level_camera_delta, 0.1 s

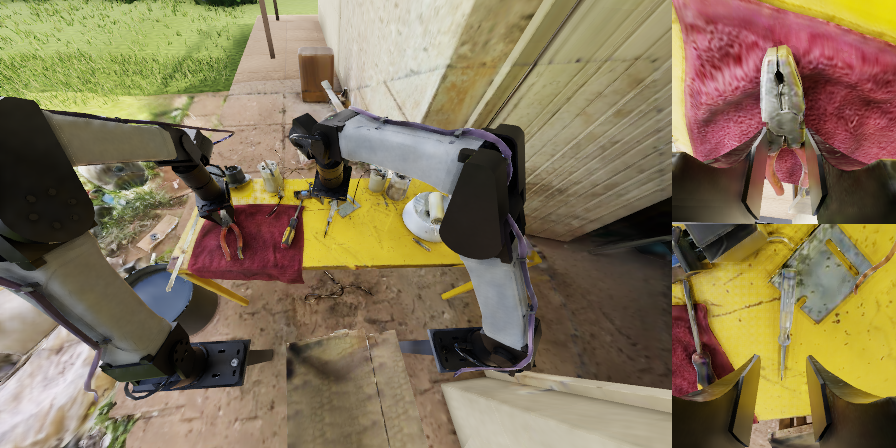R -6 431 361, 4 92 40, 98 3 -18, 41. L -323 481 325, -4 99 10, 93 0 37, 32. Camera 515, 2 84 55, 100 -2 0

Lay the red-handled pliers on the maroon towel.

R494501497501500497499 L498512501502502500468
